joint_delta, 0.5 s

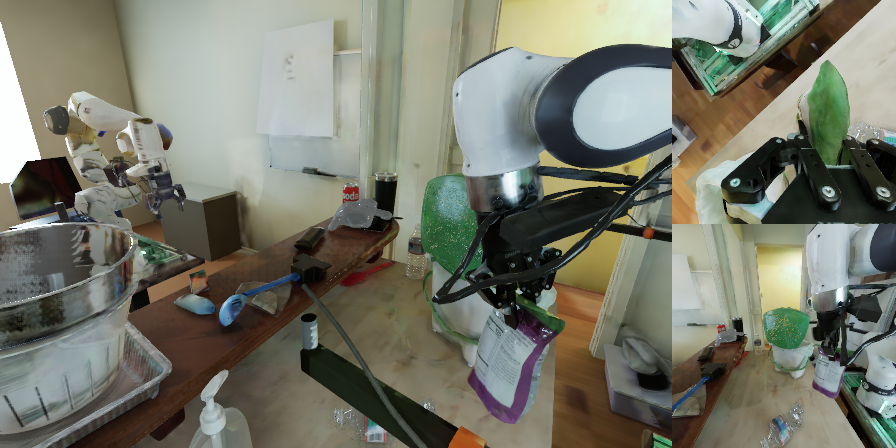R joints 10 -26 8 -129 2 87 52, 323 109 295, -26 -10 -96, 57 79 -23, 27. Camera 259 590 580, 61 -72 -34, -76 -65 0

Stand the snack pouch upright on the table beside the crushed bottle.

R513639542582534526600474
